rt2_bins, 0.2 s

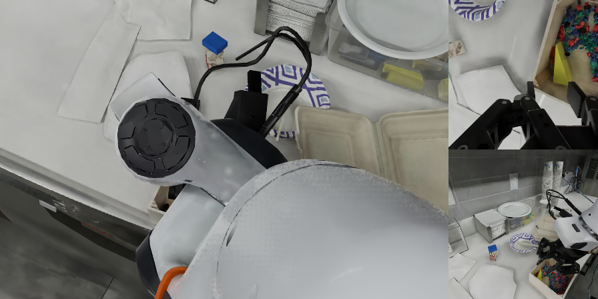R 451 260 107, 45 7 -89, -89 -6 -45, 42. Camera 91 133 799, 47 10 -88, 20 -98 0

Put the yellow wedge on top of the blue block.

0 129 128 111 125 135 129 133
